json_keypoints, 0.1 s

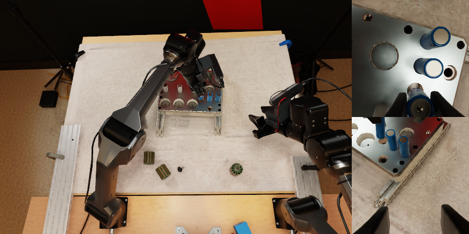R 266 -180 209, 59 41 -70, 55 -83 -2, 41. L 399 -19 135, -7 -34 -94, -96 -22 15, 18. Camera -5 25 870, 38 6 -92, 0 -100 -6
{"right": {"points": [195.6, -229.1, 293.3, 249.2, -155.0, 209.8, 282.9, -205.8, 208.7]}, "left": {"points": [407.4, 22.4, 247.6, 381.1, -22.8, 137.9, 417.8, -14.5, 132.3]}}

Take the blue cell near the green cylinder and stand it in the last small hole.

{"right": {"points": [195.5, -229.7, 293.9, 250.4, -157.1, 209.7, 283.6, -209.7, 208.9]}, "left": {"points": [406.0, 22.5, 252.8, 388.9, -20.1, 141.5, 408.3, -15.7, 138.7]}}
